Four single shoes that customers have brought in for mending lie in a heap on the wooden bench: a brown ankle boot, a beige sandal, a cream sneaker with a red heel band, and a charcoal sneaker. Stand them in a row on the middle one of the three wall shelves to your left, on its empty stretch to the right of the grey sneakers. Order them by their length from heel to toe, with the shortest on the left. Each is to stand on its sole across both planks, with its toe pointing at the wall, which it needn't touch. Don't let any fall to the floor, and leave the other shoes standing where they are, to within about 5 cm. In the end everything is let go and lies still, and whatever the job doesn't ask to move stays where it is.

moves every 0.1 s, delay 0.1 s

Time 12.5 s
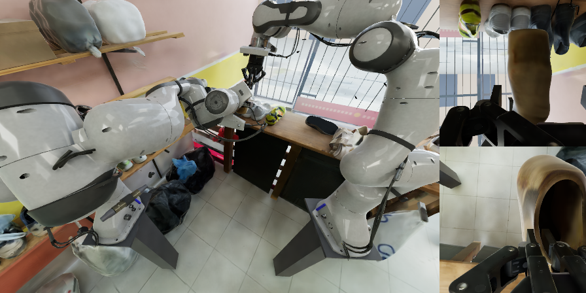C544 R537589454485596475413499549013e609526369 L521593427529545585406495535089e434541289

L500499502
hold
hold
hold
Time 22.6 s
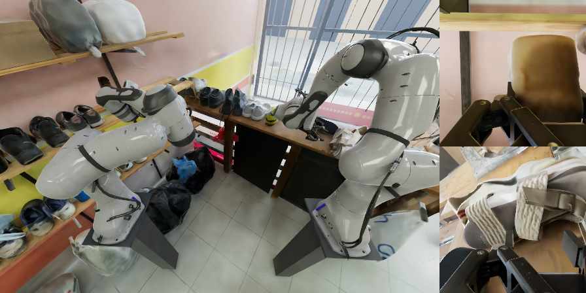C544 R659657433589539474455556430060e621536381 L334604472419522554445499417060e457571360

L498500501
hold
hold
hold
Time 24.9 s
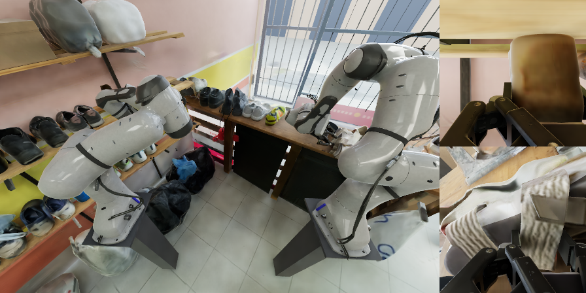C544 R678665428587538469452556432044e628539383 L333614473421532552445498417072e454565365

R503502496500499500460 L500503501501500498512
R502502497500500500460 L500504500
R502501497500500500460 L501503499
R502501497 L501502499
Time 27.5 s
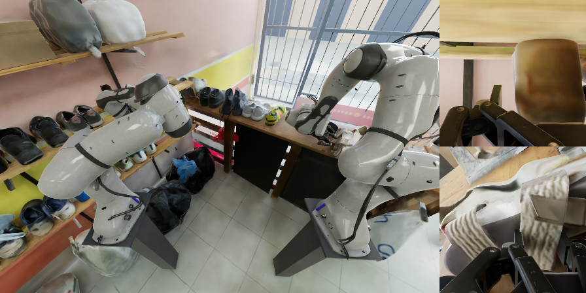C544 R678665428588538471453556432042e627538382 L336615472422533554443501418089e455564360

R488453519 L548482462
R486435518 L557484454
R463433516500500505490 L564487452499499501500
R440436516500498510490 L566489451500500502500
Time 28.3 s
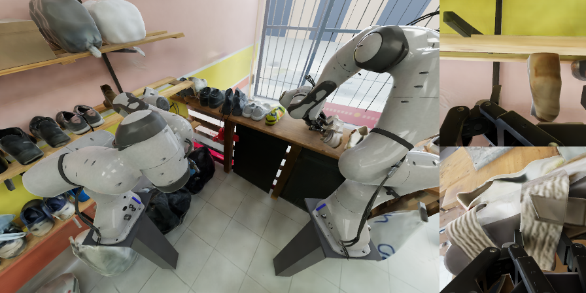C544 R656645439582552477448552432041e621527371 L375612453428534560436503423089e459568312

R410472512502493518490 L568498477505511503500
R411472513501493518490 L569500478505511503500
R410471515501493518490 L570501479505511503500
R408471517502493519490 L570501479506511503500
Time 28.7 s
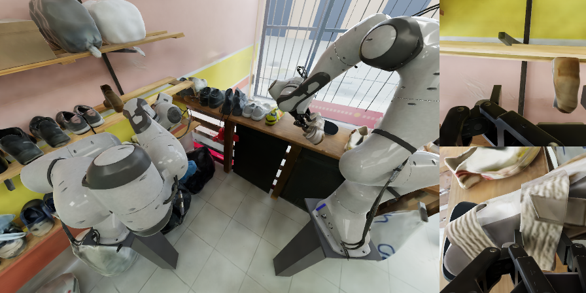C544 R627640443571569487444545430041e616522364 L401612446440531573424507435089e451575288

R407471518502493519490 L571501480506511504500
R406471519502493519490 L573501481506511504500
R406471518501493519490 L575501482506512503500
R405471518501493519490 L575502483506512503500
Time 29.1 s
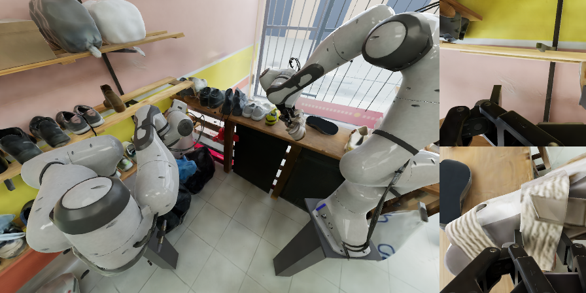C544 R604636448560580495441539429041e613520361 L422613441450527582416509446089e442580276

R405471518501492519490 L575502484506511503500
R404472518501492519490 L575503484507511503500
R403473518501492519490 L576503484507511503500
R401475519500492520490 L576503484507511503500e491523492
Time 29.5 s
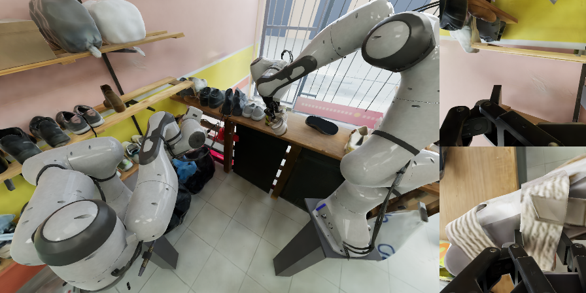C544 R579630453545589503440532427041e610520360 L446615436465523591409512461089e436586268

R400477519500492520490 L576502485507511503500e494520495
R400478519500491520490 L576502485507511503500
R400478519500491520490 L577502485507512503500
R399477519500491520490 L578502485507512503500
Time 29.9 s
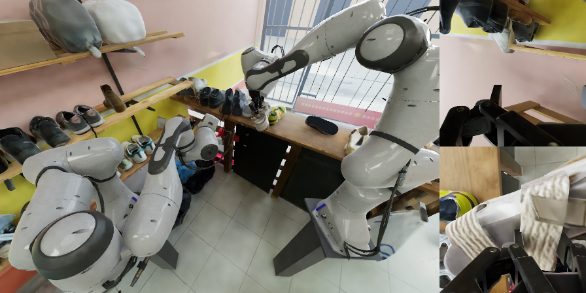C544 R553625458527596511440525424041e606523363 L470617430479519596404514476089e433591266

R399476519500491520490 L579502487508513503500e507522506
R398476519500491520490 L580502489509513503500e511521510
R405477517500491519490 L566503509508511503500
R411478516499492518490 L552503529506508502500
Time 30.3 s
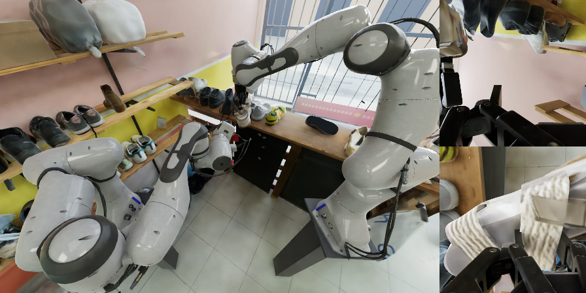C544 R527621463509598517442519421041e602527368 L494618424493514599401514491089e434595267

R427481513498493515490 L531502541505504502500
R441483510498494513490 L517502544504502502500
R459485507497495509490 L510500531504501502500e523504524
R472487504497496506490 L507499517503500502500e513501514
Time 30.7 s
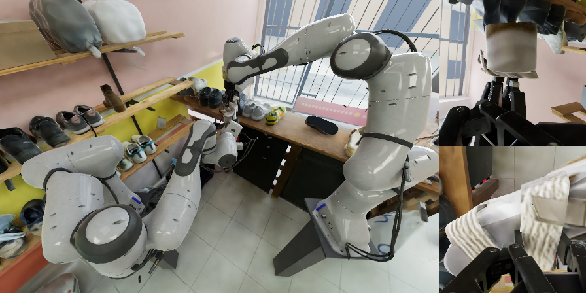C544 R509619467496598519444514419041e597532372 L502620433498511599401514496089e441598274

R480487501497497505490 L507498506
R483487499497497504490 L507496501
R484487498497497504490 L505496501
R485487497497497503490 L503495502
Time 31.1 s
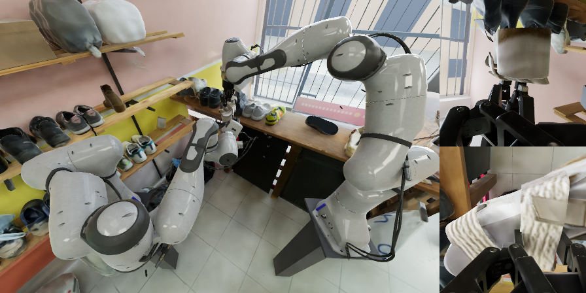C544 R507618468494598519444513418041e596534374 L503621435498510599401514497089e444598277

R487488498497497503490 L502495502
R493491499498498501490 L501495502
R497494500 L500497502
R500498500 L499498502
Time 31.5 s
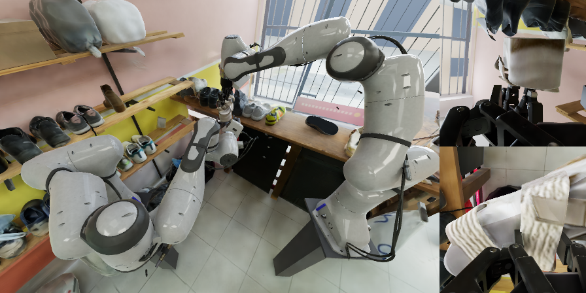C544 R503616468491598517446510416041e596535374 L504620435499509600401513498089e444598277

L499500502
hold
hold
hold
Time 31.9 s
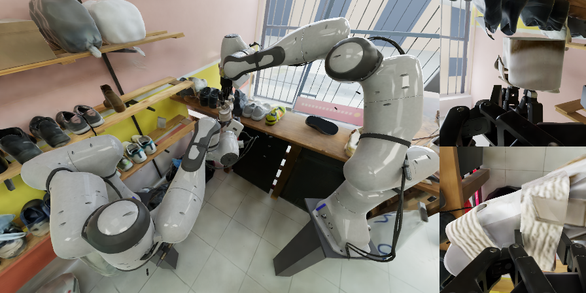C544 R503615468491598517446509416041e595535375 L504619436498509600401513497089e444598277

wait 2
L500502507
L500504514499499500500
L500506529
L501508542498500500500e526494534
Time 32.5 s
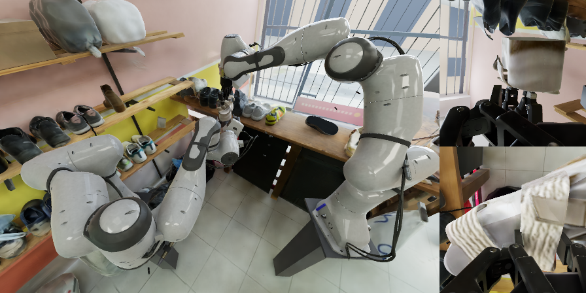C544 R503615468491598517446509416041e595535375 L504620438497509600401513495089e446598279

L502508548e529495540
L504507549
L505506540498502499500
L507504530498503499500
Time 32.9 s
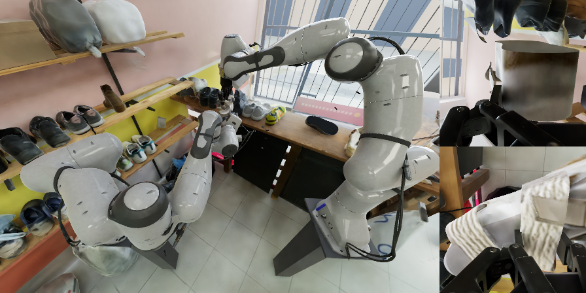C544 R503615468491598517446509416041e595535375 L502622453494510599401512493089e453598289

L508502515499503499500
L508501505499503500500
R499499497 L506500501499503500460
R499499497 L506500501499503500460
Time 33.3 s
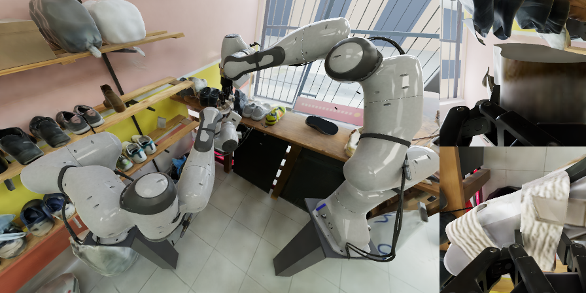C544 R504615468491598517446509416041e595535375 L503622456494510599401512493087e456598294

R499499497 L504500501499503500460
R499500497 L500501503499502500460
R499500497 L498501504499501500460
R499500497 L498501504499501500460
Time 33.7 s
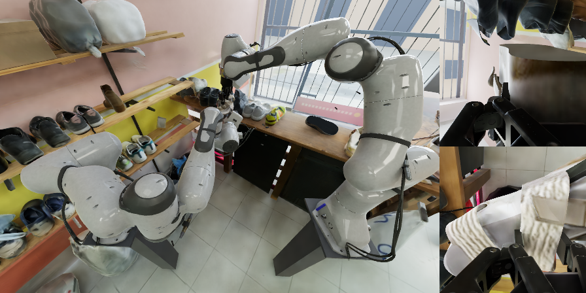C544 R503615468491598517446509416041e596535375 L504622456496510599401512495071e456598293

R499500497 L498501504499501500460
R499500497 L498501504
R499500497 L498501504
R499500497 L498501504
R499500497 L498501504
R499500497 L498501504
R499500497 L498501504
R499500497 L498501504
R499500497 L498501504
R499500497 L498501504
R499500497 L498501504
R499500497 L498501504
R499500497 L498501504
R499500497 L498501504
R499500497 L498501504
R499500497 L498501504
R499500497 L498501504
R499500497 L498501504
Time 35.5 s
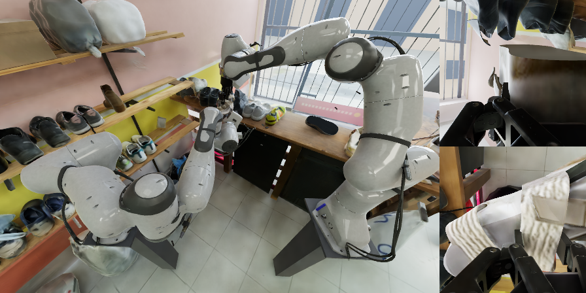C544 R503615468491598517446510416041e596535375 L504622456496510599401512495070e456598293

R499500497499500500515 L498501504
R499500497499500500515 L498501504
R499500497499500500515 L498501504
R500501497499501500509 L499501503
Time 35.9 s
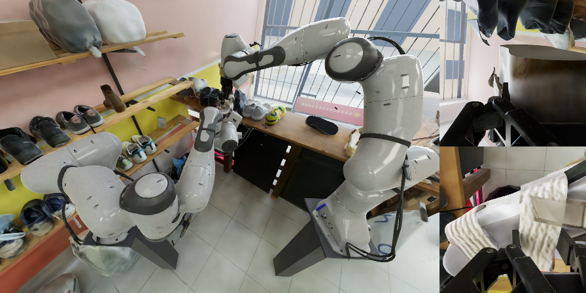C544 R503615468491598517447509416055e595535374 L503622457496510599401512495070e456598294

R502502500 L502500499
R504504502 L504499496
R504504503 L505499494
R503504503 L504499494
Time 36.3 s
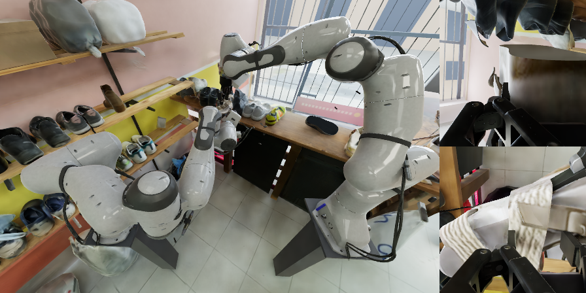C544 R502614467491598516446509416056e595535374 L503623458497511599401512495070e456598295

R503504503 L502498495
R502503502 L500498496
R500502502 L498498498
R500492500 L496498499
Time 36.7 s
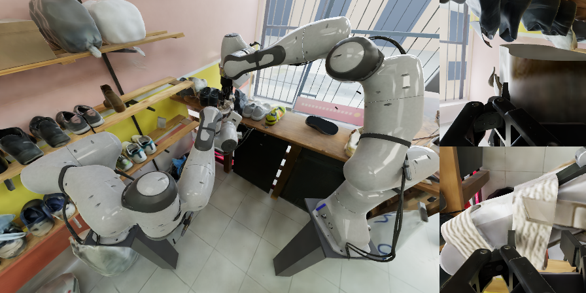C544 R504615467491598516445509417056e596535374 L505623457498511599401512496070e456598295

R500482498 L496498500
R502460494 L496499500
R504440491 L497499500
R522433488500506504500 L492497502501498500490
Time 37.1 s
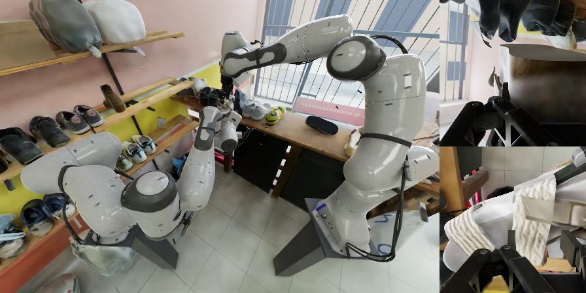C544 R504611467491598516444508417056e596533373 L504623457497511599401512496070e456597295

R538436486499513508500 L488495504501496501490
R560463487497522513500 L479490508501493501490e502487503
R576490487497528516500 L472486512501491502490e503483505
R583511488497532517500 L462480517501489502490
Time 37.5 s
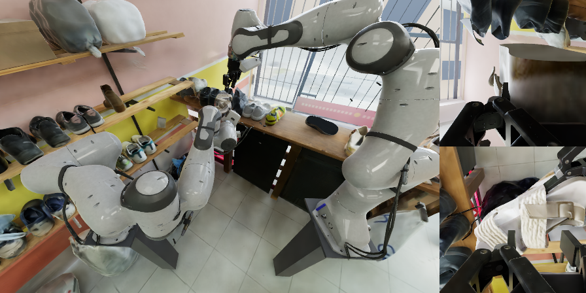C544 R513593465482597515433499426056e603525364 L500621458493510599401511492070e456597295

R586522486498534517500 L454478522500487501490
R585523483498536517500 L448476527500485501490
R584521482498536517500 L444476529500484502490
R584518482499536517533 L444475530500483504490
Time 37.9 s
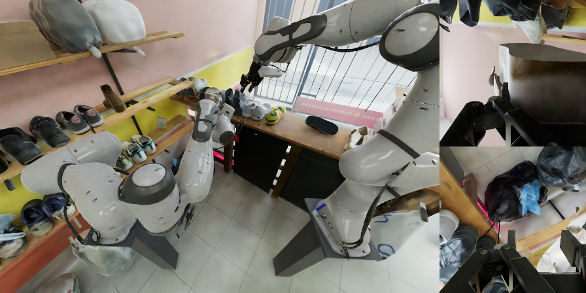C544 R536599464467593517414477455056e612515350 L486615464479509597403510478070e458592297

R583516484500535517533 L444475530500483504490
R582515485500534516530 L446474529500483504490e509477528
R580515485499533516521 L447474529500484505490e509478530
R578514486499533516512 L448473529500484504490
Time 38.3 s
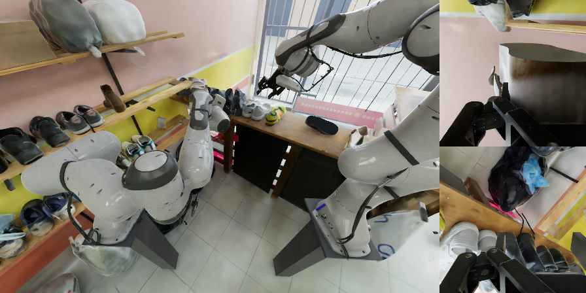C544 R564606462456585530411455497085e614511335 L465606472459507591409506459070e460586304

R576514488499533517500 L449473530500484504490
R575514489498532517500 L450473531500484504490
R574515490498532517500 L450473532501484505490
R574514491498532517500 L451472533501484505490
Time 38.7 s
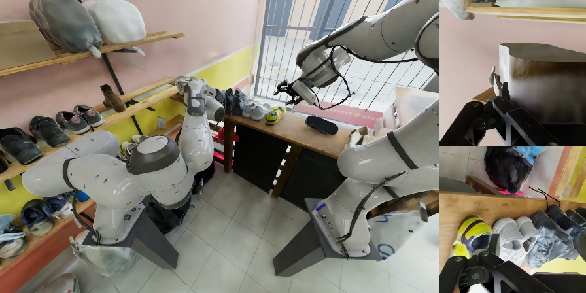C544 R585610460453578542425440527088e615509328 L448599478445506583417505445070e462582311

R573514492498532517500 L451471533501483505490e506489547
R572514492498532518500 L451472534501484505490
R571514493497531518500 L452472535501485505490
R572514494497531518500 L451475536501486505490
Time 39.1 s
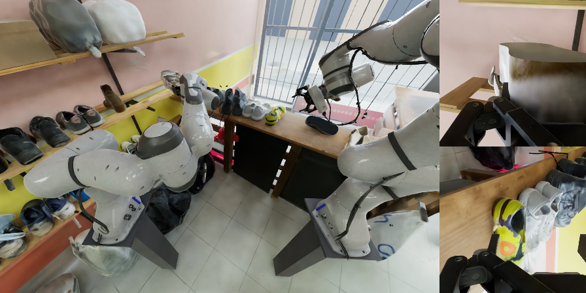C544 R613617457456569558459427555088e618509327 L428591487429503571429503429070e464580325

R571515496497531518500 L450477537501487505490
R570516497497532519500 L450480539501489505490
R570517498496532520500 L450482540500490505490
R570519499496532521500 L450485541500491505490
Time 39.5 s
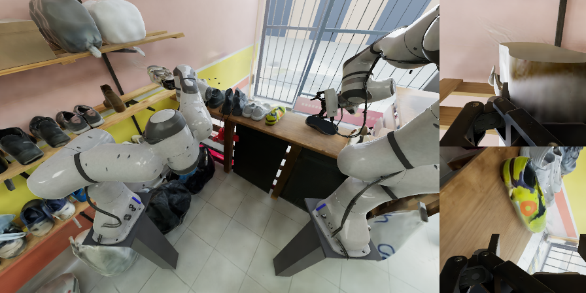C544 R634620455465564569491425565088e621509328 L413587495421501562438502421070e464578337

R570519501496532521500 L450488542500492504490
R571522503496532521500 L450492543501494504490
R572525507496532522500 L450495545500496504490
R568539517497528520500 L453499546500499504490e482502555
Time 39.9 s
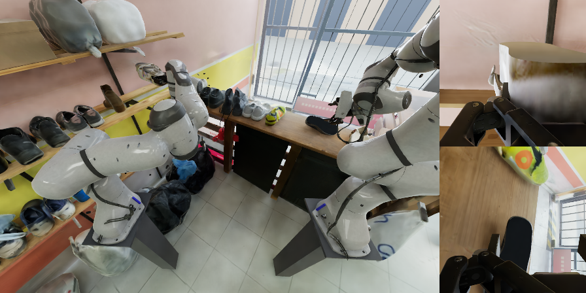C544 R657627451479561576531430564088e626510332 L395584504416500554446501416070e461578352

R564554525497525517500 L455504548500501504490
R549567532498516512500 L462508545500502503490
R536575537498509508500 L467509542501503501490
R523566536499503503500 L478508536501503501490
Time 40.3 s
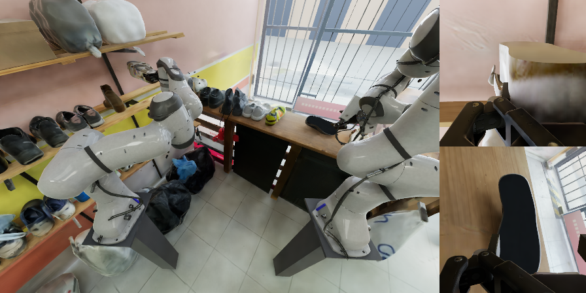C544 R675642454489560579560440553088e635515347 L377585515414499551449499414070e456579366

R516555533 L485506530502504502490
R510534526 L496505523502504502490
R506517520 L502504518502504502490e494503512
R504506516502498498500 L506503515502504502490e496503508
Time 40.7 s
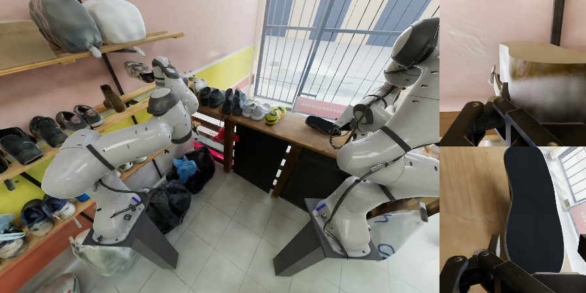C544 R678655459489561578562443553088e641522359 L372586519414499551449499414070e453579372

R502500513502498498500 L506503514501503502490
R501499511502498498500 L505503513501503501490
R500500509501498498500 L503503512501503501490
R500502508 L502503510
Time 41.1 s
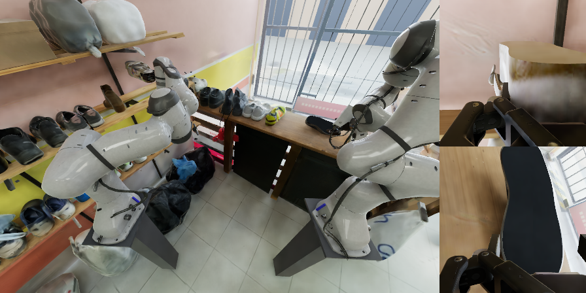C544 R680655461490560579561441553088e642523361 L373586520415498552448499415070e453579373

R499503506 L500502508
R498503504 L500501505
R497502502 L500500502
R497501501
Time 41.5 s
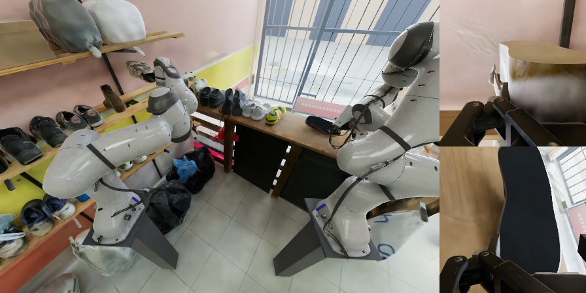C544 R680656462489560579560441553088e642524362 L373587522415498553447499415070e452579374

hold
hold
hold
hold
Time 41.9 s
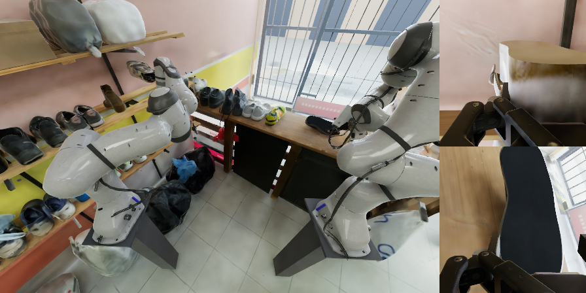C544 R679656463489560579560441554088e642524362 L373587523416497554446499416070e452579374

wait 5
R499501502 L500507498
R497503506500502499500 L499514498499499499490
R493508514499503497500 L498530498498499498490
R490513521499504496500 L497543498497499496490
R490521528498503496500 L496554499497499496490
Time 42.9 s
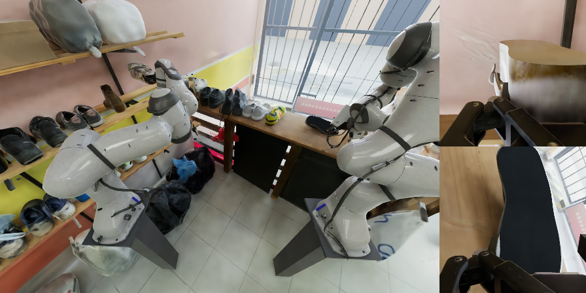C544 R678656464492560580561440551088e642524363 L374591522416499554446498416070e452581374

R493528533498502497500 L494560499497498495490
R498530532 L494554500497498495490
R503530530 L494546501498498496490
R505526524 L496531503499499497490
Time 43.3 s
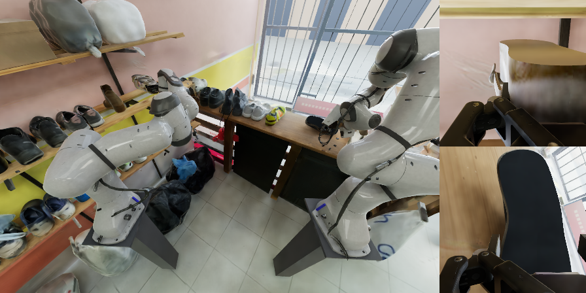C544 R674662474495560580561439551088e641529370 L373610521415504553447497415070e452584375

R506522520 L498522504e495500508
R505517517 L499516505e495497507
R504515516 L500513505
R504511512 L500508505
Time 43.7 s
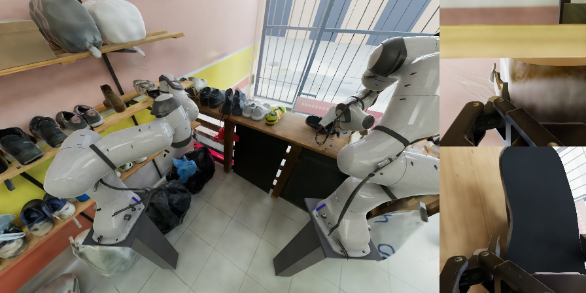C544 R674666478495561579561439551089e642534374 L372616521416505553447497416070e452587376

R504508508 L500504504
R504506505499500499460 L501502504500499498519
R504504503499500499460 L501502503500499498519
R503503502499500499460 L501502503500499498519
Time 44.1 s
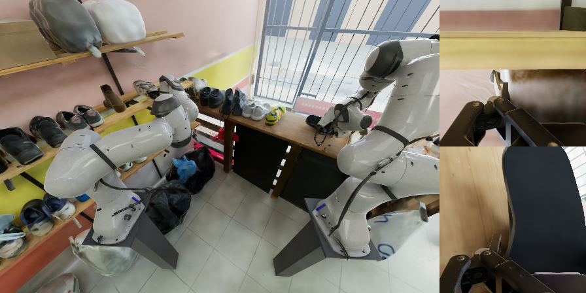C544 R675668480495561579561439551082e642535376 L372617521416505553446497416074e452587376

R502504502499500500460 L500502503500499498512
R502503501500500500460 L500502502
R501503501500500500460 L499502501
R501502501 L499502500
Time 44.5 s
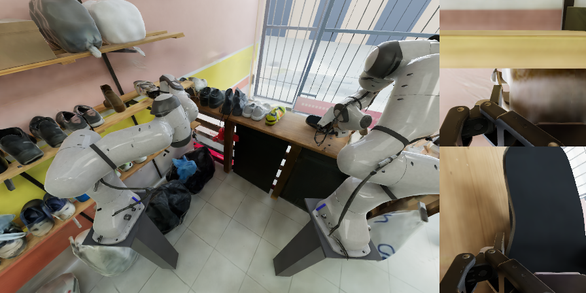C544 R675668480495561579560439551079e642536377 L372617522416505554446498416089e451587377

R501502500 L500503499
R501502500 L501503498
R501502500 L501502498
R501502500
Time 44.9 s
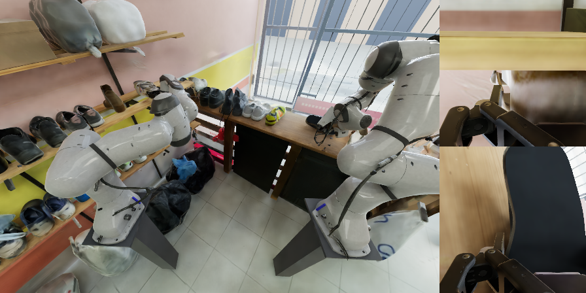C544 R675668480495561579560439551079e642536377 L372617523415506553447498415089e451586377

R501502500
R501502500
R501502500
R501502500
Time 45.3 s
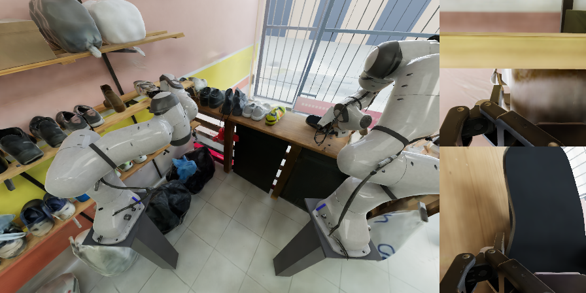C544 R675668480495561579560439551079e642536376 L372617522415506553447499415089e451585376

R501502500
R501502500
R501502500
R501502500
R501502500
R501502500
R501502500
R501502500
R501502500
R501502500
R501493500 L507499496
R501483500 L513499492
R498462499 L527498483
R495442497501499501490 L538497475
R471430491505495507490 L552497464
R447425484510492512490 L560497457
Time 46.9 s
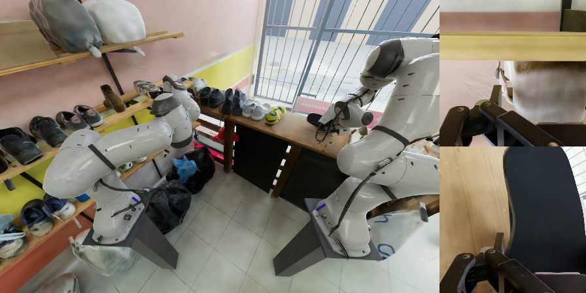C544 R676662482496561579560438551079e641534375 L380617519416505553446498416089e454585372

R423437472514489516490 L564497451499499497500
R408450463516486519490 L563497448498500496500
R403459457517485521490 L558493445496502491500
R403462457518486522490 L552489443493503487500
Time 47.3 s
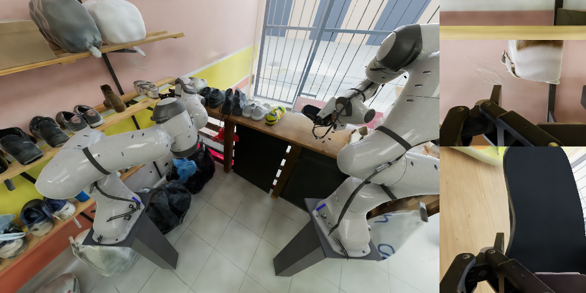C544 R657648481480549585563440549079e638525366 L400615507417504555445497417089e460581357

R405461458519487522490 L547484440491505483500
R407460460519487522490 L545480439490506480500
R408459461520487521490 L544479438489507478500
R410459461520488521490 L544481437488508477500
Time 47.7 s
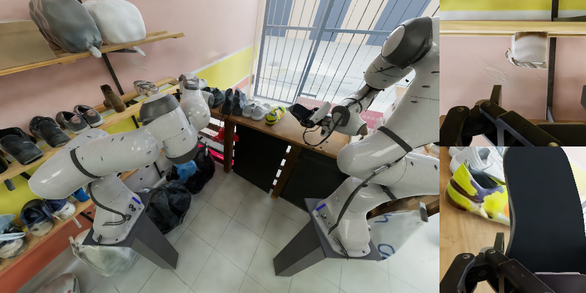C544 R629642473458527587568446550079e635522362 L418608491421516560439499420089e461568338

R411459462520488521490 L545483437487508477500
R412461463519488520490 L545485438487509477500e458434442
R412464465519488520490 L546485438487509478500e453441447
R412467466519488521490 L547484439487509479500
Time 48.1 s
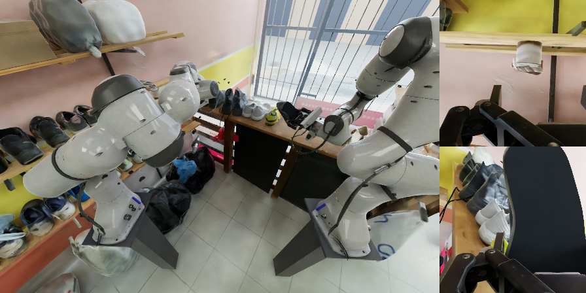C544 R602633465444501583572451549079e634523364 L433601474432536564432504426089e452549320

R412469467519488521490 L548483440488509479500
R413470468519488522490 L549482441488509479500
R414471469518488522490 L549481441488509479500
R415470472518488522490 L550481442488509479500
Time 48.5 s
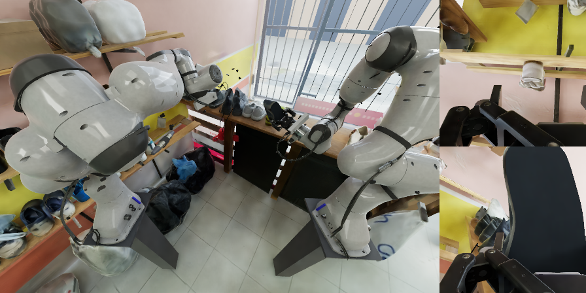C544 R574626457435475572574456551079e632529373 L448594456447553566427510433089e438535306

R415470474519487522490 L551480443489509480500
R415470475519487522490 L551479443489509480500
R414470473520486522490 L552477444490509481500
R414470471520485523490 L552474444490510481500
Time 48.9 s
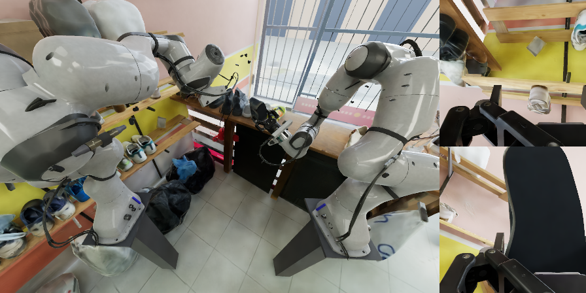C544 R548619451435451558576461552079e626542385 L464588439464569563423517438089e423527298

R416470471521484523490 L554471444490510481500
R417470471521484524490 L554469444490510480500e467494484
R418470471521484524490 L555468445491509480500e470495487
R418470470521484524490 L555468446491509481500
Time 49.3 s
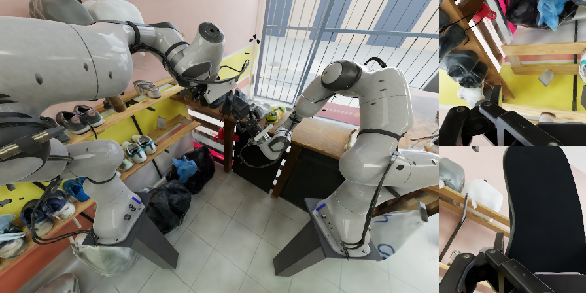C544 R521613444440431539576466556079e615557394 L479582422484580558421525444089e412524293

R424472471520485523490 L548484463493508483500
R431473473520485522490 L541501479493507486500
R448477477517488519490 L527512497495504490500
R463480481514490516490 L519516509497503492500
